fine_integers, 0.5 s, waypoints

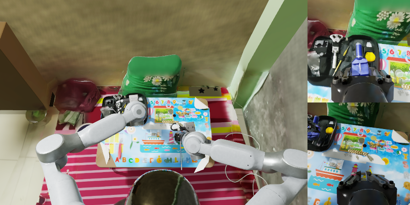R 481 -125 83, 49 11 -87, 21 -98 0, 13. L 607 104 65, 44 7 -90, 15 -99 0, 47. Camera 7 25 1304, 47 -1 -88, 0 -100 2
48064,-12452,8271,-29644,-3068,-7912,1282,60669,10428,6538,-30156,-2330,-7051,4687

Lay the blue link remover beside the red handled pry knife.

48054,-12460,8271,-29643,-3057,-7899,1172,42312,3791,6122,-30461,-233,-7506,2480
